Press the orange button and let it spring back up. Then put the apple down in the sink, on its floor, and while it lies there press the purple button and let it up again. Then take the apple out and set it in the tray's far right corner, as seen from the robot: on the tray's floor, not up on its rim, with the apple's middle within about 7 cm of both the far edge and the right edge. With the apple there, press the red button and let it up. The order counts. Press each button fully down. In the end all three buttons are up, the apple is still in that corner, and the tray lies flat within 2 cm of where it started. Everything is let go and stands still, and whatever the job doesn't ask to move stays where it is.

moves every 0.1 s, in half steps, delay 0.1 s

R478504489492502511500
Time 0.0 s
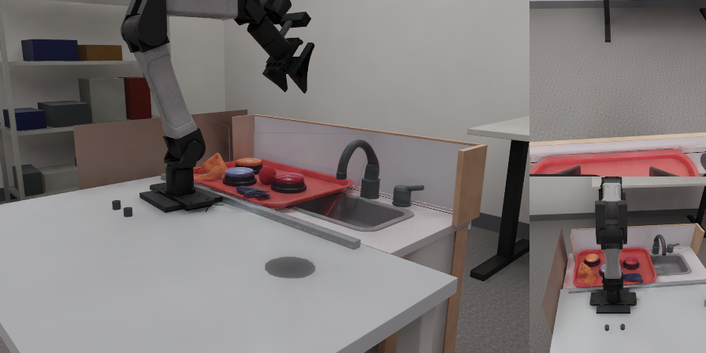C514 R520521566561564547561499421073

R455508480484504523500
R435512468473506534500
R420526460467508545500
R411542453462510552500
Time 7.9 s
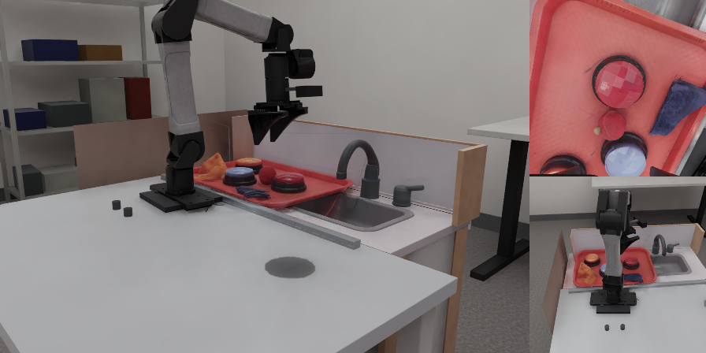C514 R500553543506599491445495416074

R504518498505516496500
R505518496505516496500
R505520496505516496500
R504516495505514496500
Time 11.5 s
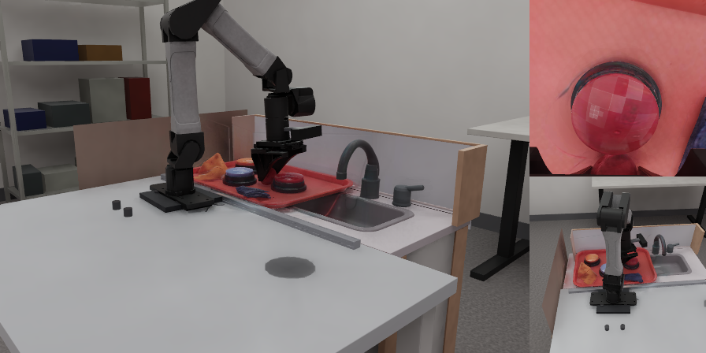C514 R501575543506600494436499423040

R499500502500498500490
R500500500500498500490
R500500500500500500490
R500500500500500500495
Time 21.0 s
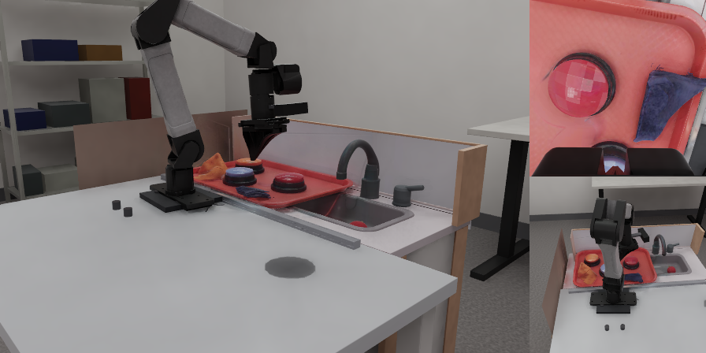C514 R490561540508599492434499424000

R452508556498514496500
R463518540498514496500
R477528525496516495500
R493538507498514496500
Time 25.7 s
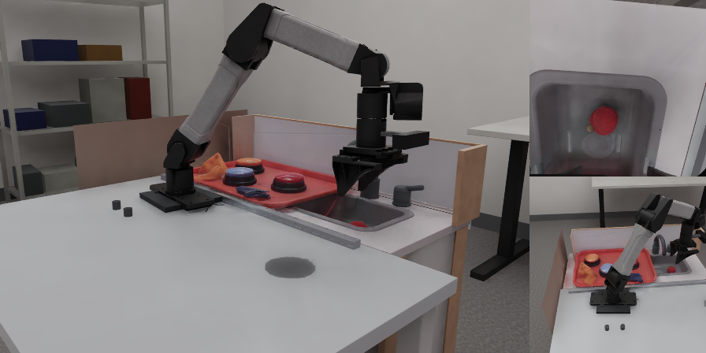C514 R545569487502600494429497430068

R519514501499502494500
R516514502499502494500
R513514502
R509518504
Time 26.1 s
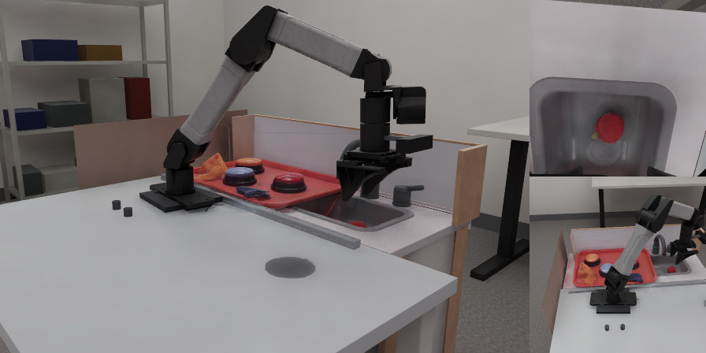C514 R547570487504600493428499430068

R506522505
R502522504
R499516504
R498510503
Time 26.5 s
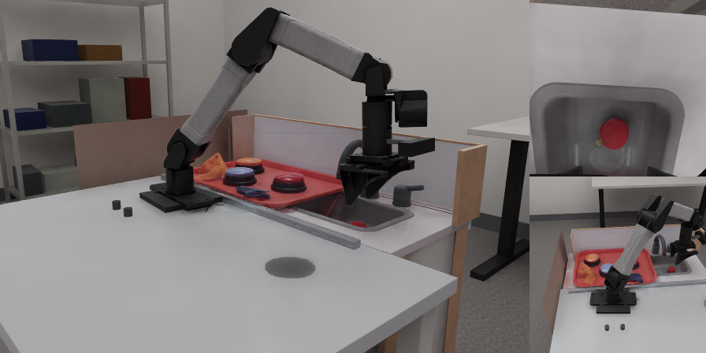C514 R548572487505600493428499430068

R498506503
R496504502
R496504502
R496504502
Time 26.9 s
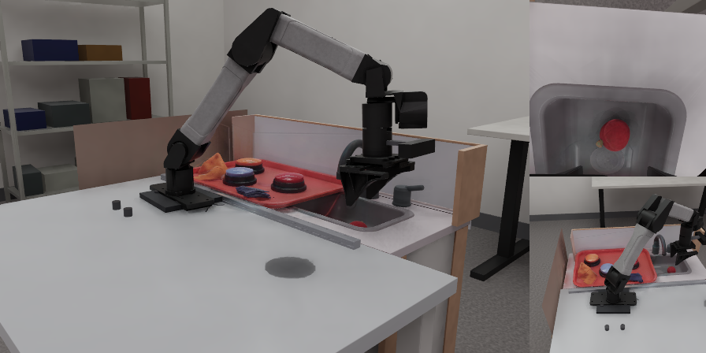C514 R548573487505600493428499430068

hold
hold
hold
hold
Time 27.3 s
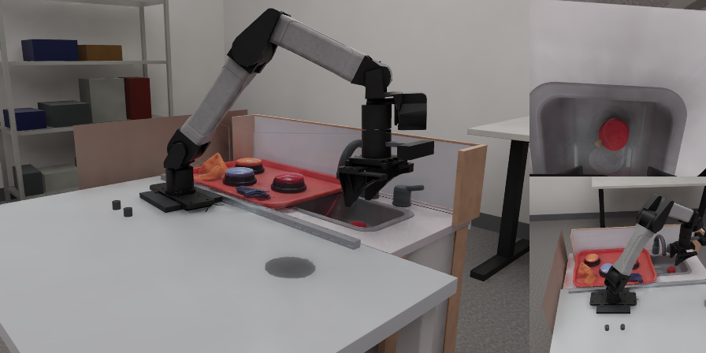C514 R548573488504600494428499431068

R499528502
R496554505
R495568506
R502552504
R513542499
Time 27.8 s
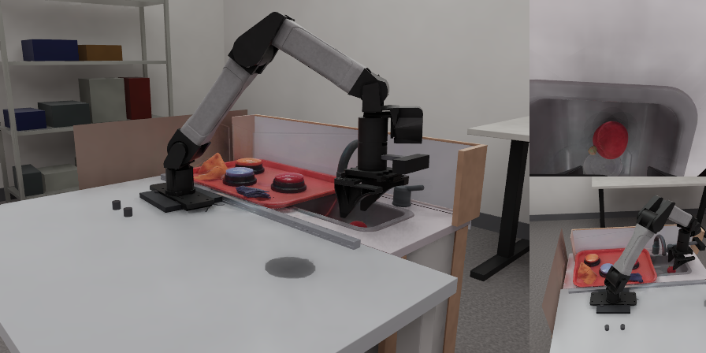C514 R545582489501600494428497431068

R518532496497500493500
R517532497497500493500
R508534499
R506530499
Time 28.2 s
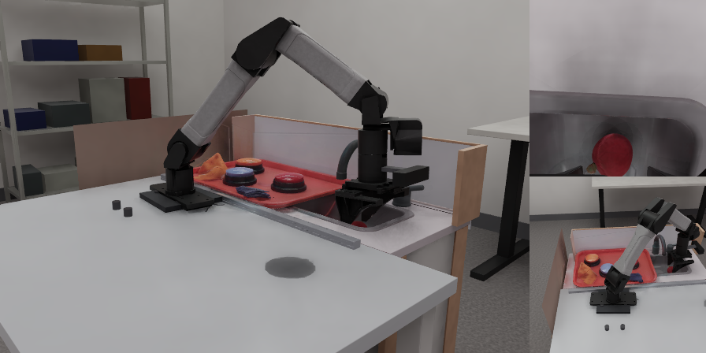C514 R547588489504600494428498431068

R506524499
R507520497
R506520499
R503520500
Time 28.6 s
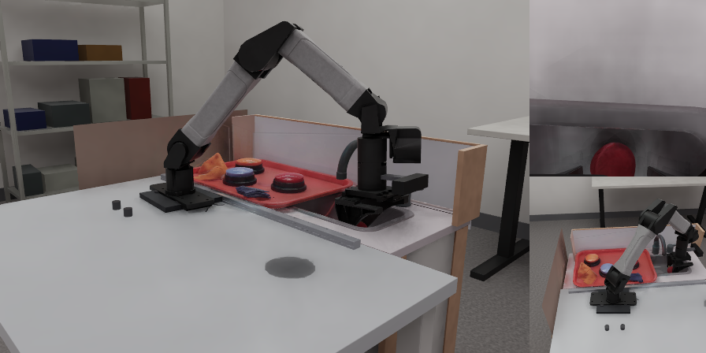C514 R547590489505600494428499431068

R503518500
R503512500500500500495
R503506500498500499495
R503502500498500499490
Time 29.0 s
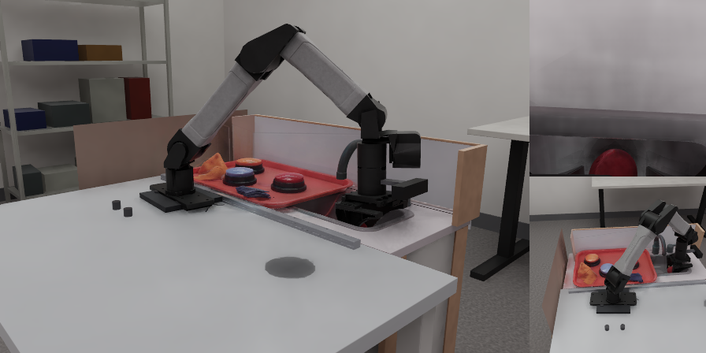C514 R547592489505600493428499431061

R501502498500500500490
R501500498500500500495
R501500498500500500490
R501500498500500500490
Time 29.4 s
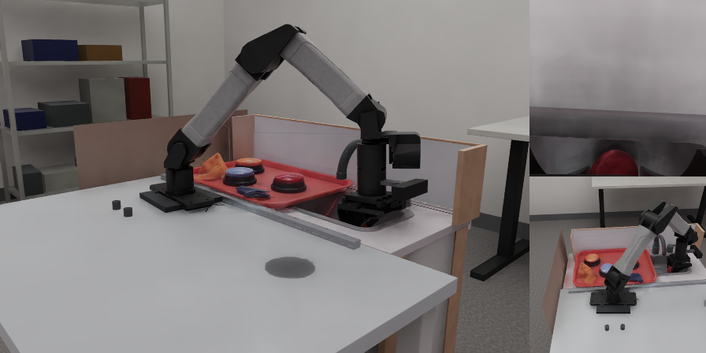C514 R547593489505600493428499431047

R501500498500500500490
R501500498500500500490
R501500498500500500490
R501498498500500500490
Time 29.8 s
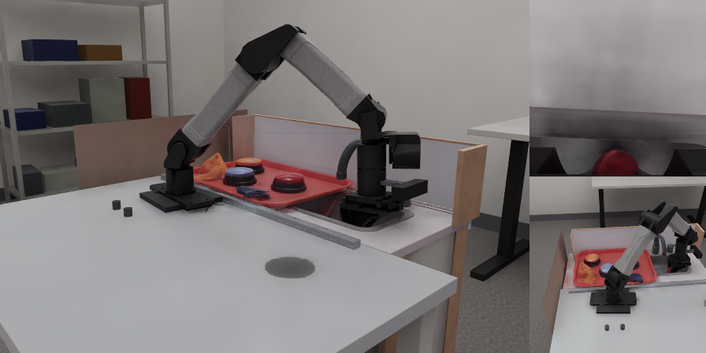C514 R547593489504600494428499431034

R501498498500500500495
R501498498498500499495
R501498498498500499495
R501498498498500499505
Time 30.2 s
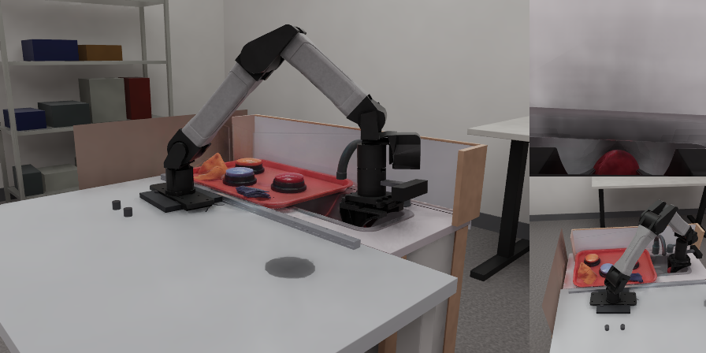C514 R547593489504600494428499431033

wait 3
R503464500
R503432500
R499400494500488500500
R500374490498478496500
R488364476497466493500
R470368466496456492500
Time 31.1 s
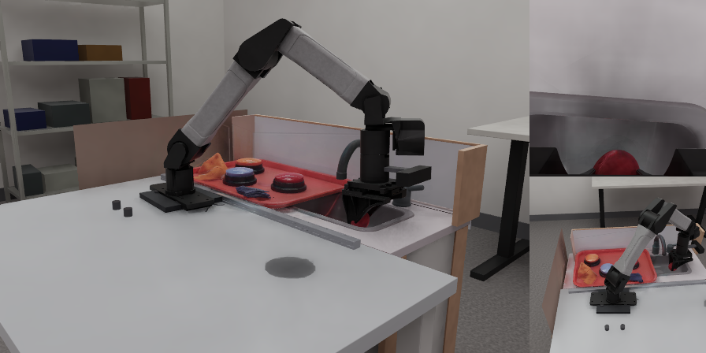C514 R548581488505600493433499426033

R451386469495450494500
R438404470495450494500
R431418487494450491500
R424430507494448491500
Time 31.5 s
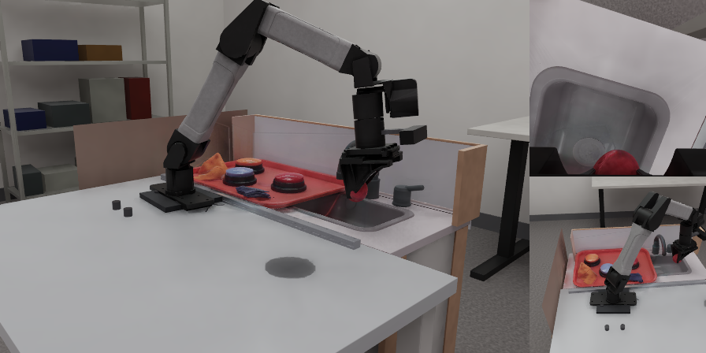C514 R540564484513599492453499412033

R427442526495446486500
R439448537494446481500
R454458550495446476500
R468466561496446475500
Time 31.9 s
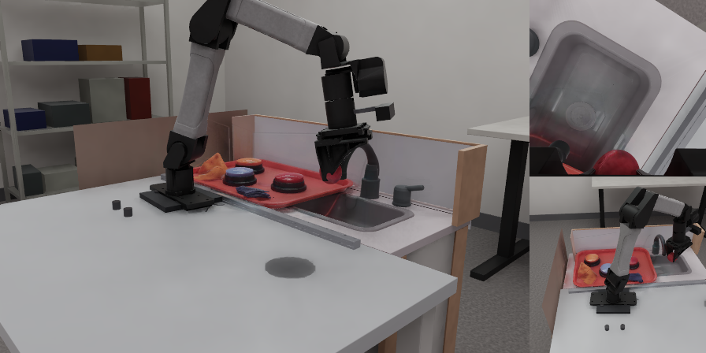C514 R528558489521598493474499403033

R484476573497446473500
R492484576497446473500
R504492580499448474500
R513496581502452474500
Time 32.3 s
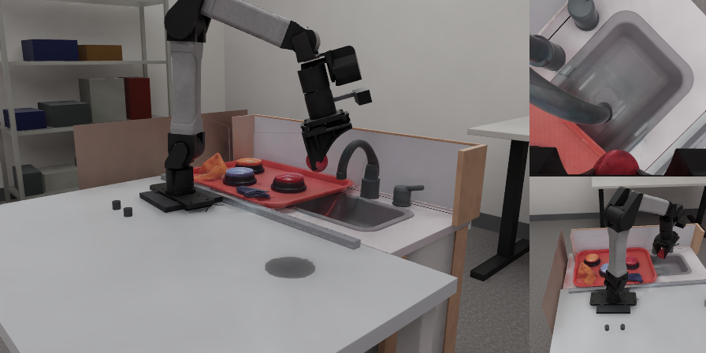C514 R526557500530595498497499400033

R524502579503454475500
R527506579503456475500
R531508577502458477500
R534508576505458476500
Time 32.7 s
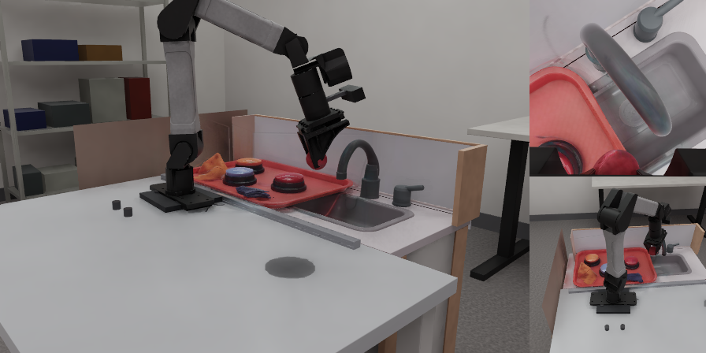C514 R529560514538592509522500402033

R539510575505458476500
R540514574506458477500
R542524572508456479500
R540532568508456481500
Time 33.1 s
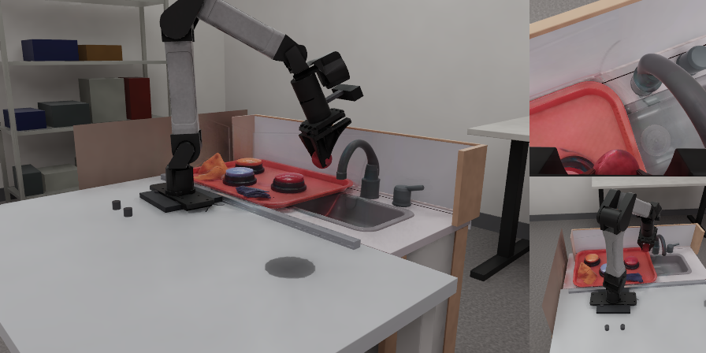C514 R535562526544587520541500409033

R528528547507468487500
R524526542507468487500
R523524536507468487500
R521528535507466487500
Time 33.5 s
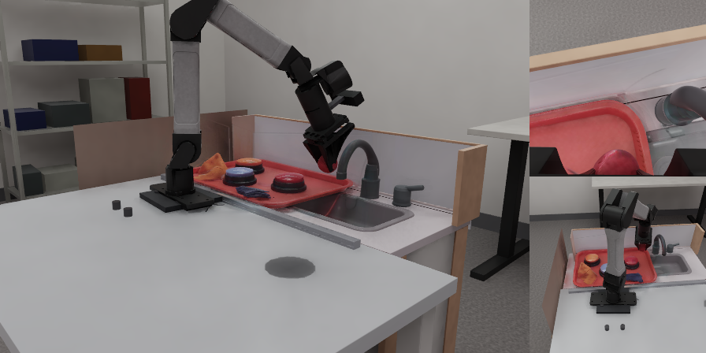C514 R538566531545585528552500415033

R513524529504472491500
R508524520503478492500
R505520516502484494500
R505522514504488495500
